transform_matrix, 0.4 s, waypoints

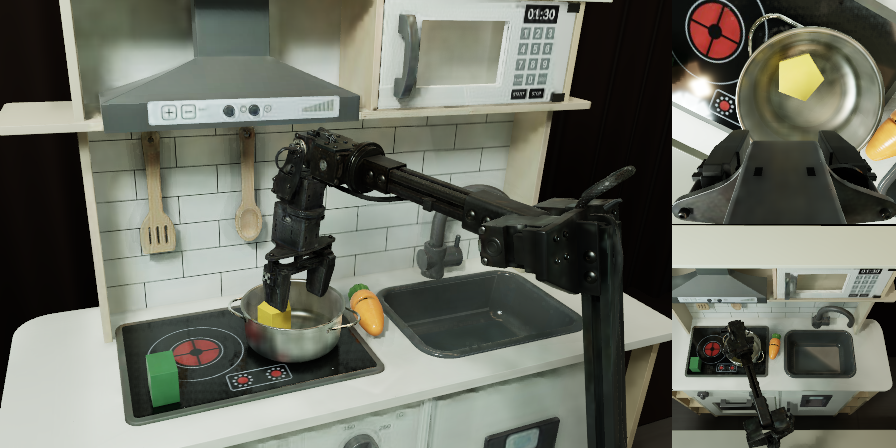R 338 120 82, 1 9 -100, 42 -91 -7, 50. Camera -203 329 391, 84 -39 -37, -41 -91 3
matrix: 0.908 0.419 0.012 0.338 0.416 -0.905 0.087 0.120 0.047 -0.074 -0.996 0.082; gripper: 0.050

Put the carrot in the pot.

matrix: 0.992 -0.025 0.124 0.357 -0.056 -0.966 0.251 0.026 0.114 -0.256 -0.960 0.074; gripper: 0.051
